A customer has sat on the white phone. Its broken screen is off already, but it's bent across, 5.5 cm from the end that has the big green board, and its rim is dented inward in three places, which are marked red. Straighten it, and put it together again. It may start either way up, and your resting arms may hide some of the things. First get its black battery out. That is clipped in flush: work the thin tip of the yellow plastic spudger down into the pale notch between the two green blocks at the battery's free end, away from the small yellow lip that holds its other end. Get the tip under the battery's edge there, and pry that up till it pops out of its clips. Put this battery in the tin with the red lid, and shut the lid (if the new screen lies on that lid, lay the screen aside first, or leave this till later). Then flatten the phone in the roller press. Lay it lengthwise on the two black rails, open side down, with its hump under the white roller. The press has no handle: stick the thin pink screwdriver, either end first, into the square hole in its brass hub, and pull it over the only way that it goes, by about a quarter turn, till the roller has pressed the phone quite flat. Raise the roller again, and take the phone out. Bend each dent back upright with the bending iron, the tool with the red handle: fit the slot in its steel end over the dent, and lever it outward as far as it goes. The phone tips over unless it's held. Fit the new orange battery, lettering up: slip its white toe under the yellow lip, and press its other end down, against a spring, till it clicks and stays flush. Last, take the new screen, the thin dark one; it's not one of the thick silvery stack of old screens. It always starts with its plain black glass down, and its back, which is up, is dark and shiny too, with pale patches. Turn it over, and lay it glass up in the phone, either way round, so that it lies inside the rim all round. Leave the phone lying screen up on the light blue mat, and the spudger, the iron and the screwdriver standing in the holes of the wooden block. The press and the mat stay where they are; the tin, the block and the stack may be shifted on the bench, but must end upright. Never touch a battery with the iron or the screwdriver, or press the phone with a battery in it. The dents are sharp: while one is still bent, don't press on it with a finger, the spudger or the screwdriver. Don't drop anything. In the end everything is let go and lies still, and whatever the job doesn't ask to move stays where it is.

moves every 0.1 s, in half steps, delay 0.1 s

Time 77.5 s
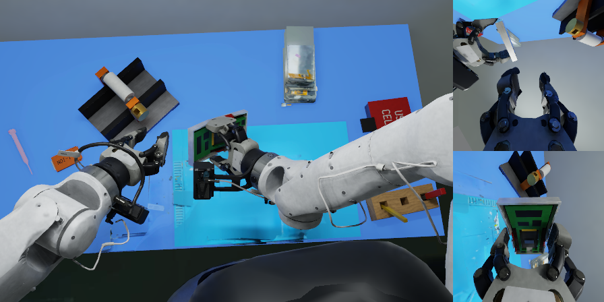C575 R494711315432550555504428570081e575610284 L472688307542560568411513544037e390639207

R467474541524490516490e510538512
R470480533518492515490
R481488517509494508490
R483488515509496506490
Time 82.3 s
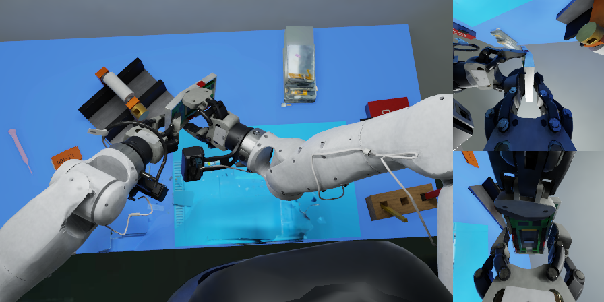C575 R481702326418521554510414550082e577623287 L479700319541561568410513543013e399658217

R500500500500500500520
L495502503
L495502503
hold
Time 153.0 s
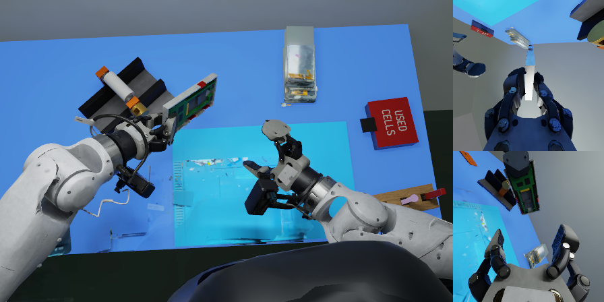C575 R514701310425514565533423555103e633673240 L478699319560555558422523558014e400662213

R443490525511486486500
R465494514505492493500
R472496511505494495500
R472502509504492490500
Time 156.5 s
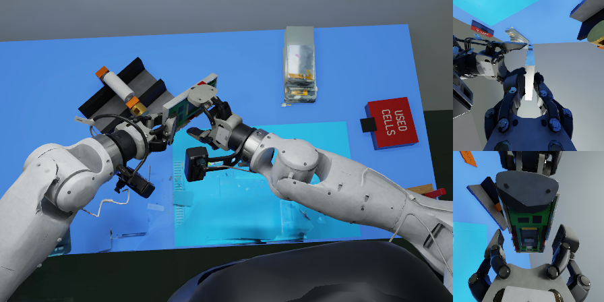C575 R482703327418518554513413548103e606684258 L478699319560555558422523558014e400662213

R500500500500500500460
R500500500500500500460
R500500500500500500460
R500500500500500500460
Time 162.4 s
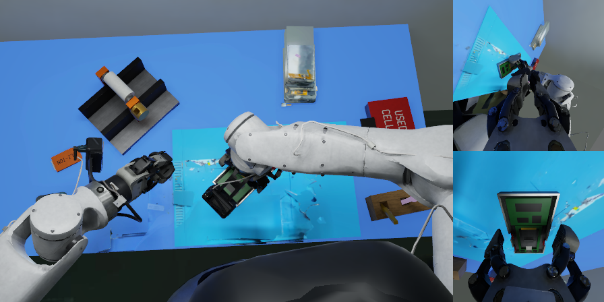C575 R514747300495600495429500570103e588654284 L475705301562550561525414544000e393655198

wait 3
R504470501500502502500 L503506496509508510500
R508440501 L505510495519516518500
R505450505 L507506495514512511500
R517464497503514509460 L507506495514512513500
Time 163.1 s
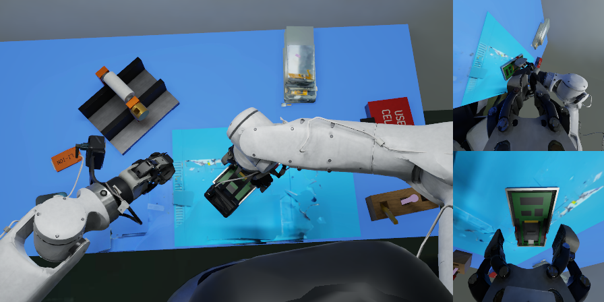C575 R516741300495600495430501571103e591650284 L476706300562549561534413536000e393654199

R533470485500528512460e566468493 L507508497521518520500
R546470481499532516460e582468484 L509510493525520520500
R550474480499532516460 L509512493525520520500
R553478477497534516468 L510514491523520522500
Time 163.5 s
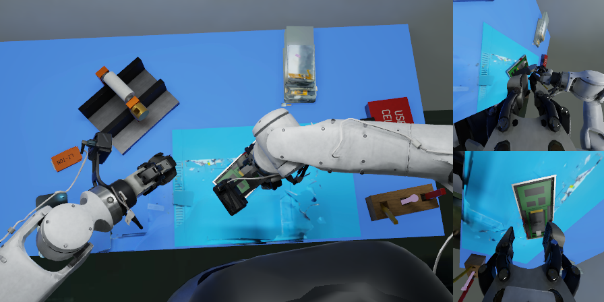C575 R522735297485599497445494583053e603645282 L477707300563548561550415516000e393654199

R549476476497534516482 L507512493525518522500
R551474476499534518495 L509512493525518520500
R553474477499534516500 L512514492523520520500
R554474481500534514500 L512514492523520522500
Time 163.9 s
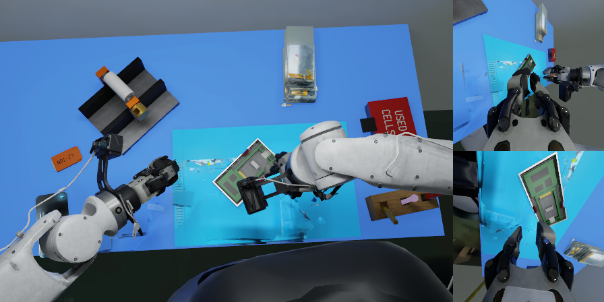C575 R533730293474597501468490594028e621644272 L478710298563548561564423493000e393654199

R554474483497534516500 L510514491525518522500
R559474486497536516500 L512514490525518522500
R561472490500538514500 L512514490523518522500
R562470492500536512500 L512514490523520520500
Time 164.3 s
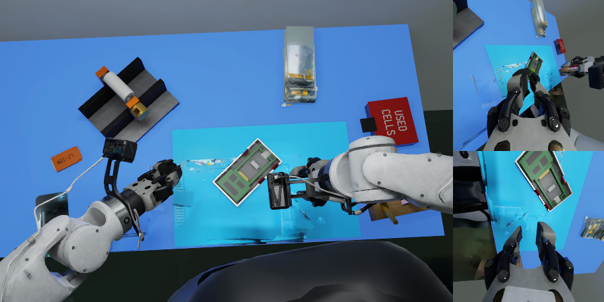C575 R544725290465593508494489599028e636642258 L480713297563548561574439471000e393655200

R564470493498536512500 L512516490525520520500
R567470499498536512500 L510518490525518522500e505514497
R567468501500536510500 L512518490523516522500e505514497
R542480503501524506500 L507512493512510512500
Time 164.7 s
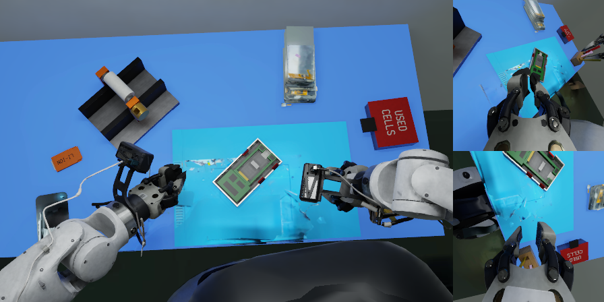C575 R557720289461590516520491598028e646638240 L482716295564547561577459451000e394656200

R542480503499522506500 L507510493512510512500
R556472505499530508500 L508514491519514519500
R545478508501524504500 L507512493514510513500
R544478505501524506500 L507512493514510513500
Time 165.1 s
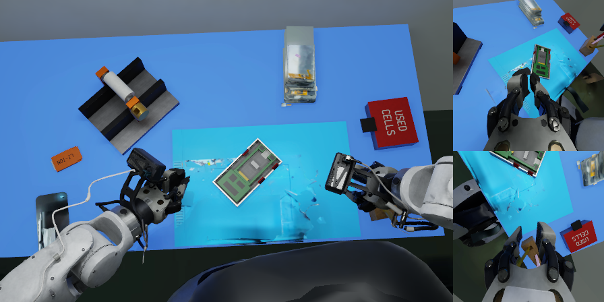C575 R567716289460589522538493592028e650636226 L483718294563547561576474441000e394657200

R556472504499530508500 L507514493519514519500
R546480506501524504500e503478448 L507512493512510512500
R546478506501524504500e500474451 L507512495514510513500
R559478498497530508500 L507516493521516520500
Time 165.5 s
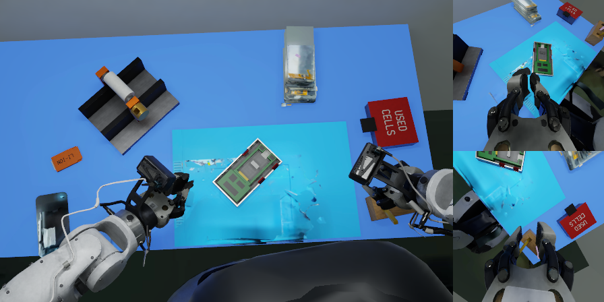C575 R576711290461587529553496584028e651633215 L485720292563547561573489432000e395658201

R548484502499522504500 L507512493514510515500
R542488501501522504500 L530516503503502505500
R551486499501528506500 L555522511
R549490496501524504500 L554520507
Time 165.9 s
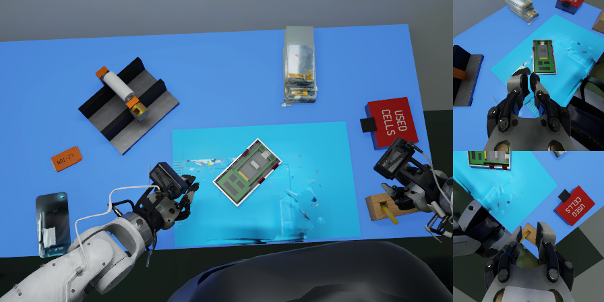C575 R586708290463586535567499574028e650630205 L489723292563547562570500428000e396660203

R546496492502524502500 L551522509
R551500488500528502500 L559528512
R544502489500524502500 L553522509
R543508487502524502500 L551522509
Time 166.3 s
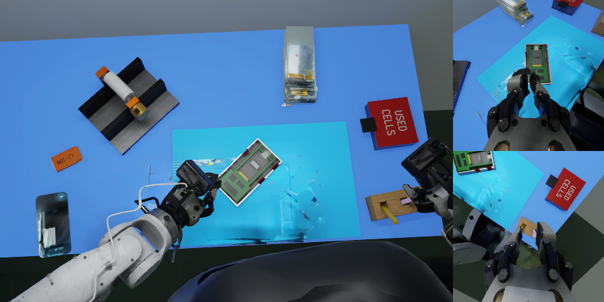C575 R596707289468585542580500560028e647627194 L500727294563547561570500428000e403669209

R550512480502530502500 L557526512
R544512479500524500500e483476467 L551522509e540538515
R542516479500524500500e485476471 L524512504e522522502
R544518477500526500500 L504504503
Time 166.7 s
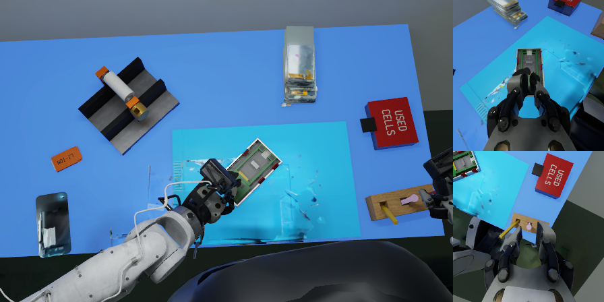C575 R605709286475584548589501545028e644625187 L510731296563547561569500428000e409675213

R543520477500524500500
R525512486500512500500
R520510489500510500500
R524508490502512498500
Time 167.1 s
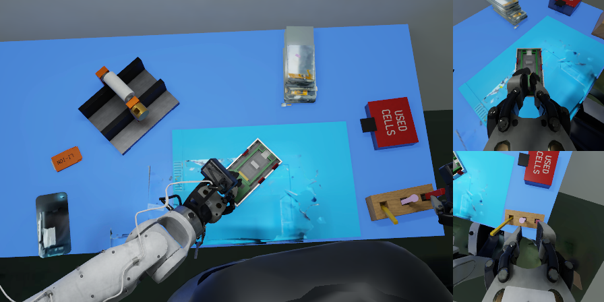C575 R611712283481584552594501533028e642623182 L510732296563547561570500428000e410676212

R524510488500514498500
R518508489500510500500
R512506492500508500500
R514506492500508500500
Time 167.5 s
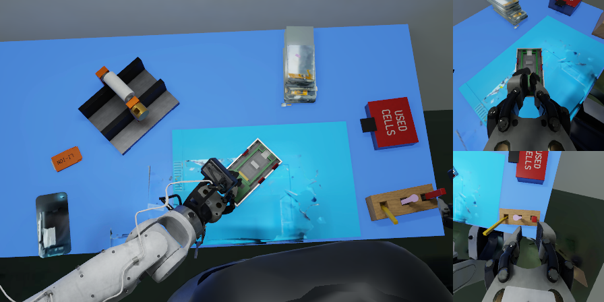C575 R615713282486583554597500526028e641622180 L510732296563547561570500428000e410676212

R514506492500508500500
R515506493500508500500
R513504494500506500500
R507502497
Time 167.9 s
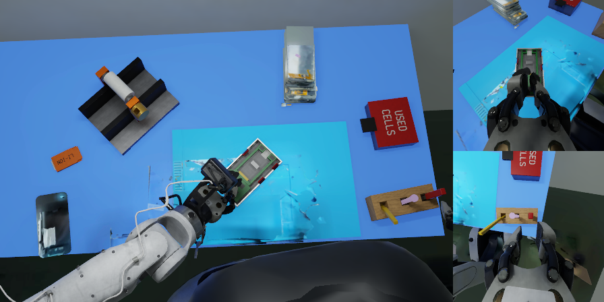C575 R618715280488583554598500521028e640622179 L510732296563547561570500428000e410676212

hold
hold
hold
R500514510 L498514500
R499530520 L496526497
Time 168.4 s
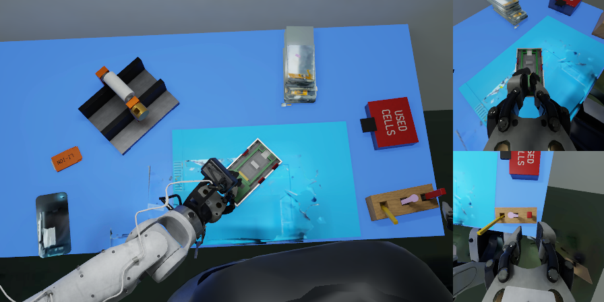C575 R618715280489583554598500520028e640622179 L510732296563547561570500428000e410676212

R496538524 L495532495
R494534521 L497530493500502498500
R496522513 L499520496
R498518512 L498514498
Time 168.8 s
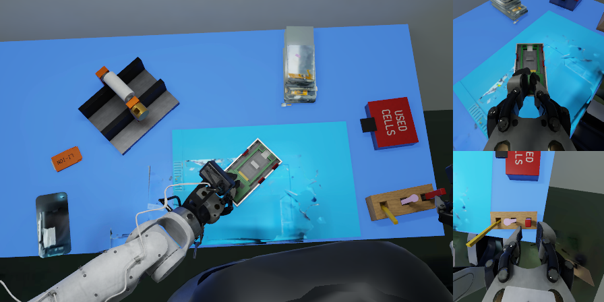C575 R618722284489583554598500520028e644625186 L509737296564547561569500428000e411677212

R500518514500502498500 L502508498
R498518512 L503508496
R496514510 L503508496
R499510508 L501506496
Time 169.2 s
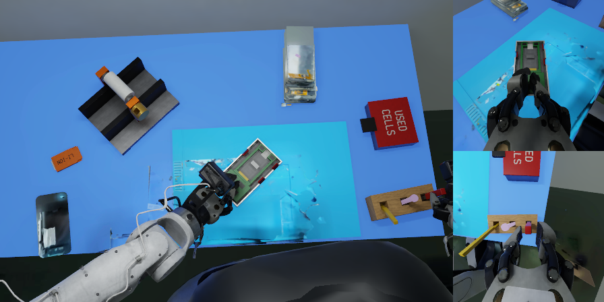C575 R617725286490583554598500519028e646627190 L509739296564547561569500428000e412678212

R499504506502500500471 L500508498
R500502502502500500472 L500512498
R502500500500500500484 L501514496
R502500500500500500490 L501516496
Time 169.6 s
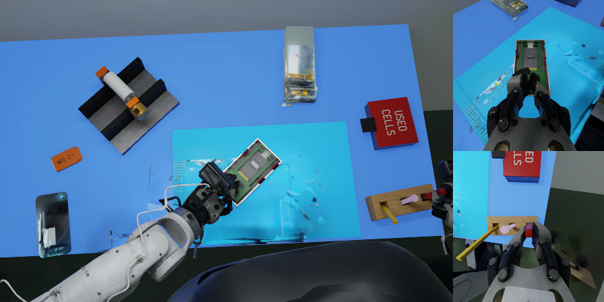C575 R617726287489583555598500519011e647628191 L509740296564546562569500428000e412678212

R502500500500500500489 L501516494
R502500500500500500489 L497514493
L495514491
L497514491
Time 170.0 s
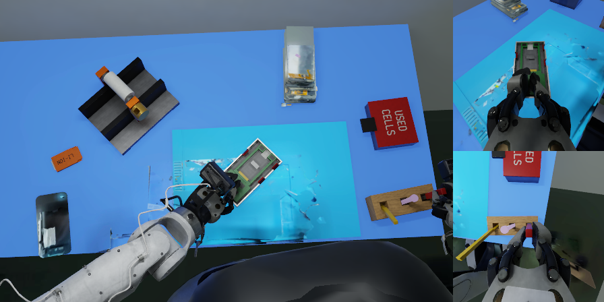C575 R617726287489583555598500519011e646628191 L510740297564545562569500428000e413679212

L497514491
L497514491
L495514491
L495514491
R500478500 L497516491
R500454500 L497518491
R497438504 L495518491
R497438504 L495520491
R488442508504496501490 L495522491
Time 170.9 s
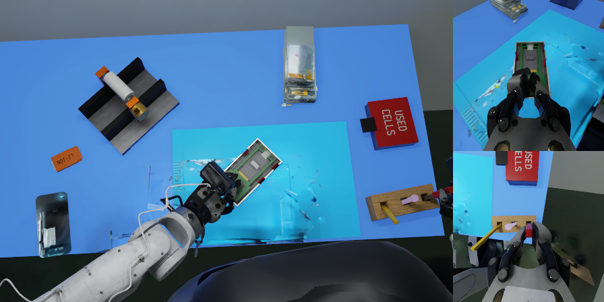C575 R618718287490583554598500518011e644626186 L510740297565544562569500428000e413679212

R479446515506494501490 L495522491
R457466527510488504490 L494522489495500503500
R439482536513482506490 L494522489495500503500
R428490539513478508490 L494522489495500503500
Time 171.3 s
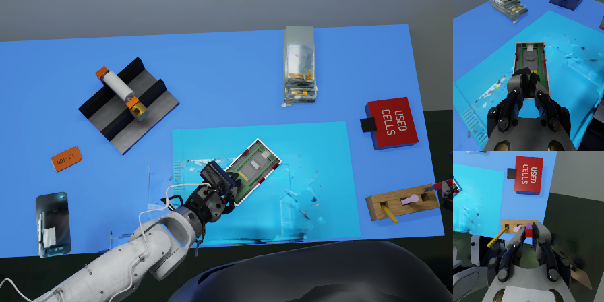C575 R613709291486580558597501524011e644626185 L510740297565544562569501428000e413679212

R451494524507486507490e513502531 L494522489495500503500
R452498522507486505490e513500533 L494522489495500503500
R441500526509484506490 L494522489495500503500
R428500530511482506490 L494522489495500503500
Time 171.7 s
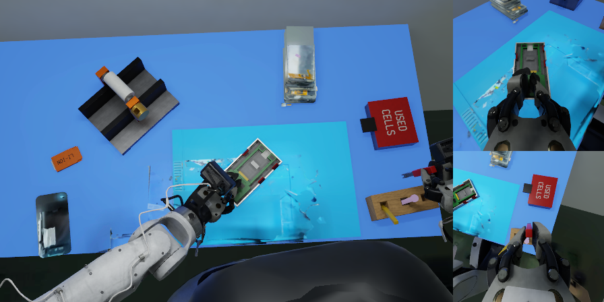C575 R602708297475575561594503534011e647628192 L510740297565544562569501428000e413679212

R454500519508488503490 L494522489495500503500
R451504512505490505490 L494522489495500503500
R438506516507488505490 L494522489495500503500
R422508517507486505490 L494522489495500503500
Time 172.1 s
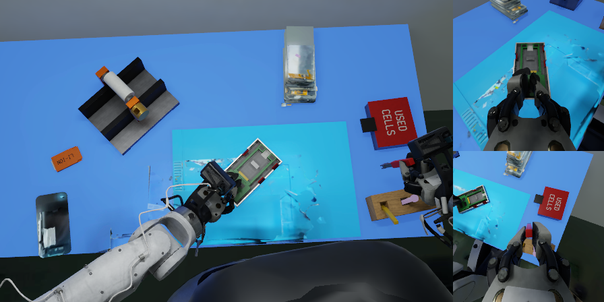C575 R591709301468571563591504542011e649630199 L510740297565544562569501428000e413679212

R450504510504490503490 L494522489495500503500
R448506505504490503490 L494522489495500503500
R436510509506490503490 L494522489495500503500
R419514509506488503490 L494522489495500505500
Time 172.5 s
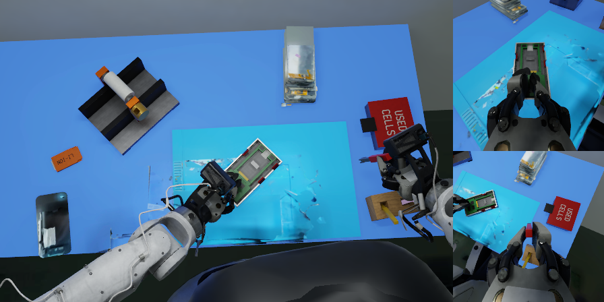C575 R581710304463568563588504548011e651633209 L510740297565544562569501428000e413679212

R447508503504492503490 L494522489495500505500
R447508503504490503490 L494522489493500503500
R436512509506490503490 L494522489493500503500
R419514509506488503490 L494522489495500503500
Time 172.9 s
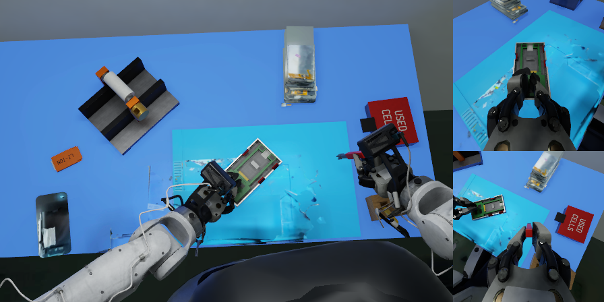C575 R569712306458565563585503553011e651635220 L510740297565544562569501428000e413679212

R447510501504492503490 L492522488495500503500
R447510501504490503490 L492522488495500503500
R438514506504490503490 L494522489495500503500
R422514505504488503490 L494522489495500503500
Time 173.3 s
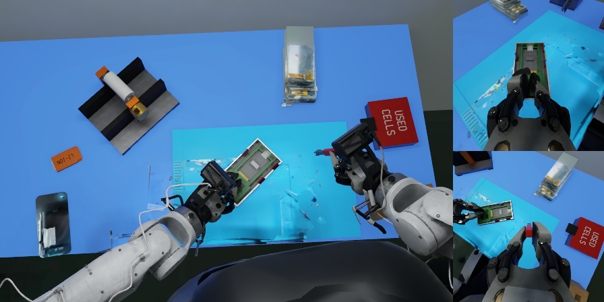C575 R557714308453562563581502558011e649638233 L510740297565544562569501428000e413679212

R449510501502492500490 L492522488495500503500
R447508499502492500490 L492522488495500503500
R435510501504492503490 L494522489495500503500
R419510498504488503490e466536557 L494522489495500503500
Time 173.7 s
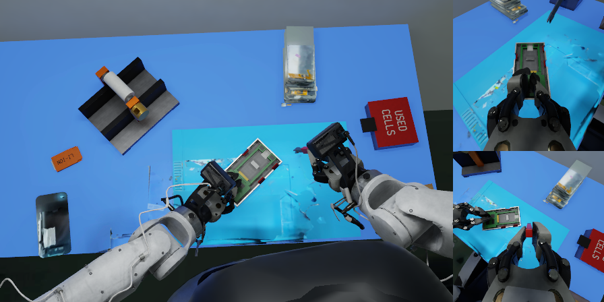C575 R546716309450560562578501562011e644642244 L510740297565544562569500428000e413679212

R447506499502492500490e478528531 L492522488495500503500
R450504497502494502490 L492522488495500503500
R443506498502494500490 L494522489495500503500
R438502495502492502490 L494522489495500503500
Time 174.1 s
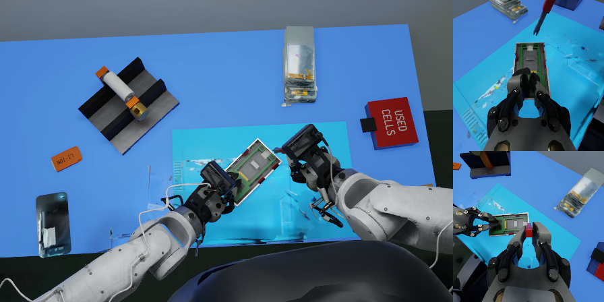C575 R535718309446559561575501566011e639647253 L510740297565544562569500428000e413679212

R450500497502494502490 L492522488495500505500
R464500498 L492522488495500505500
R470504497502496500490 L494522489495500503500
R474506498 L494522489495500503500
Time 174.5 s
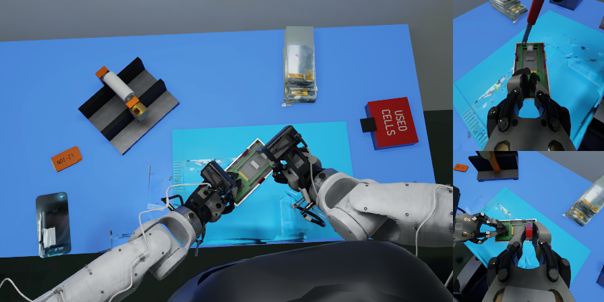C575 R526719309444558559573500568011e633650259 L510740297565544562569501427000e413679212

R480506499 L492522488495500503500
R482506497500496500490 L492522488493500503500
R482506497 L494522489493500503500
R482506497 L494522489495500503500
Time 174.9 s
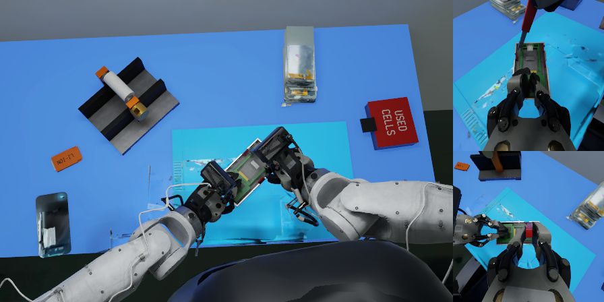C575 R523720309443558559572500570011e631652262 L510740297565544562569500428000e413679212

R482506497e491516503 L492522488495500503500
R486502498e494516499 L492522488495500503500
R490500496 L494522489495500503500
R494498497 L494522489495500505500
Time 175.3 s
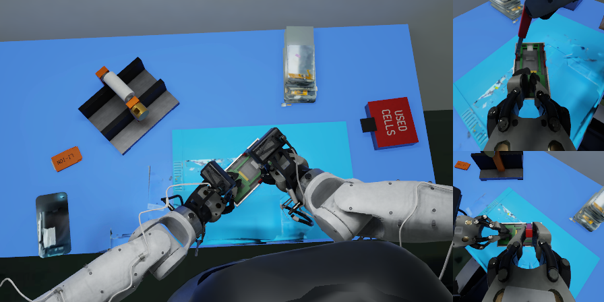C575 R521722309443558558571500570011e629654263 L510740297565544562569500427000e413679212

R496498497 L492522488495500505500
R496496499 L492522488495500503500
R496496499 L494522489495500503500
R496498499 L492522488495500503500
L492522488495500503500
L492522488495500503500
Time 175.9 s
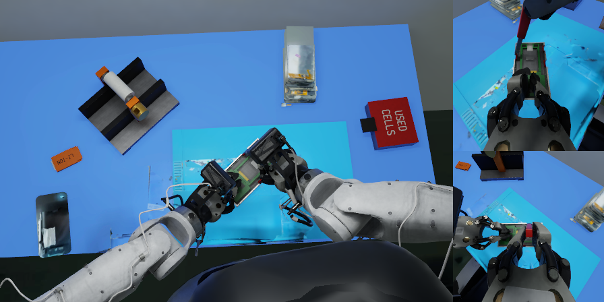C575 R520722309443558558571500570011e629654263 L510740297565544562569501427000e413679212

L492522488495500503500
L492522488495500503500
R504506499504500503490 L492522488495498503500
R507512497508500503490 L492522488495498503500
R507522497 L494522489495500503500
R504522499 L494522489493500505500
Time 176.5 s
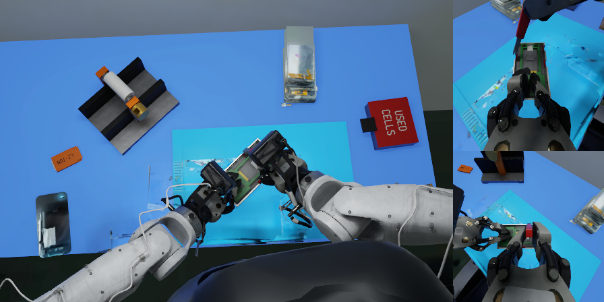C575 R520722309442555560571499570011e629655262 L510740297565544562569501428000e413679212

R500516502 L492522488493500505500
R498516500 L492522488495500503500
R496518499 L492522488
R498518500 L492522488
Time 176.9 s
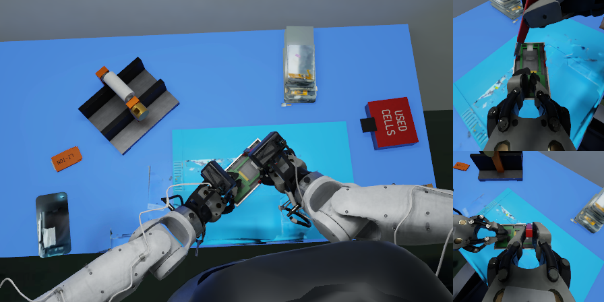C575 R520724310442554561571498570011e628656262 L510740297565544562569501428000e413679212

R500518498 L494522489495500503500
R505520495 L494522489495500503500
R507520493494500497490 L492522488495500503500
R508520491494500497490 L492522488495500503500
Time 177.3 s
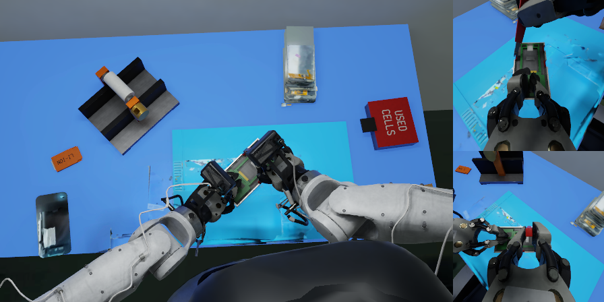C575 R519724311441552561571498570011e628657263 L510740297565544562569500428000e413679212

R508520491494502497490 L492522488495500503500
R510520491494502497490 L492522488495500503500
R508520491495500495490 L494522489495500503500
R508522491495500495490 L494522489495500503500
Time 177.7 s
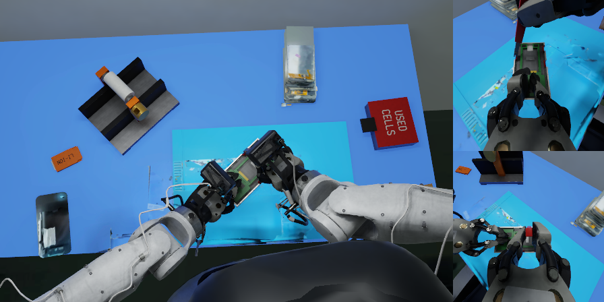C575 R519724311441552562571498570011e628657263 L510740297565544562569500428000e413679212

R512510490495500495490 L492522488495500503500
R515500486493500495490 L492522488495500503500
R512490488494500497490 L492522488495500505500
R510480491 L492522488495500505500
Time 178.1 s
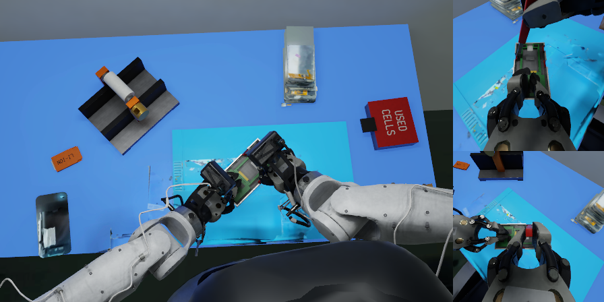C575 R520724309442556560571498570011e628656262 L510740297565544562569501428000e413679212

R505486495 L494522489495500503500
R502494498 L494522489495500503500
L492522488495500503500
L492522488495500503500
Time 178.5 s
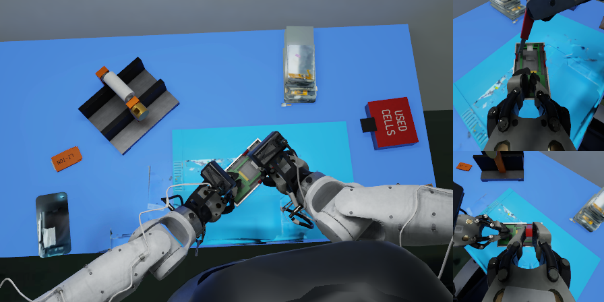C575 R521722308442556560571499570011e630654262 L510740297565544562569501427000e413679212

L492522488495500503500
L492522488493500503500
L492522488493500503500
L492522488495500503500
R500506502505500505490 L492522488495500505500
R500512502510502512490 L492522488495500505500
R500520500505502507490 L494522489495500503500
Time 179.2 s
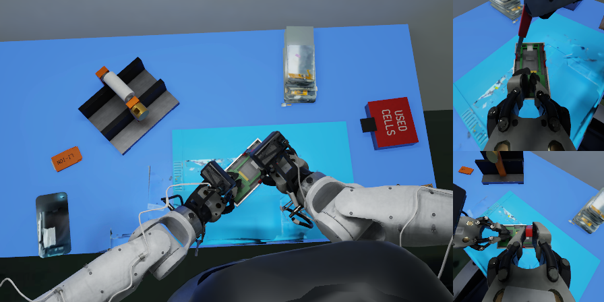C575 R520721309441552562572499570011e630655262 L510740297565544562569500427000e413679212

R498522498 L494522489495500503500
R494514501 L492522488495500503500
R495514503 L492522488495500503500
R495514503 L492522488495500503500
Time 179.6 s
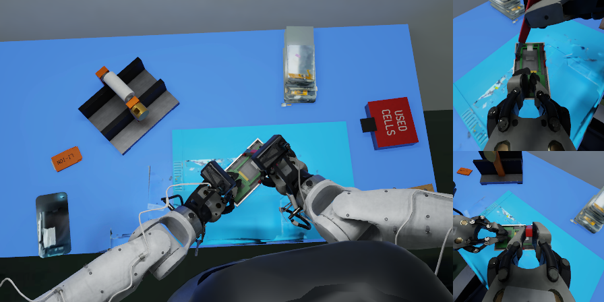C575 R520725309441550563572499569011e629657261 L511740297565544562569500427000e413679212

R495514503 L492522488495498503500
R496510501 L492522488495498503500
R498506500 L494522489495500503500
L494522489495500505500
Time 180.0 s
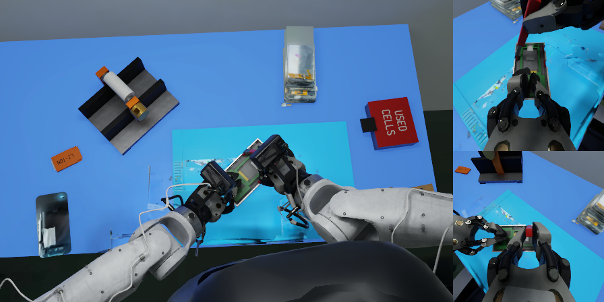C575 R520726310440550563572499569011e628658262 L510740297565544562569500428000e413679212

L492522488495500505500
L492522488495500503500
L492522488495500503500
L492522488495500503500
L492522488493500503500
R493502505490498490490 L492522488493500503500
R488500510481498482490 L492522488495500503500
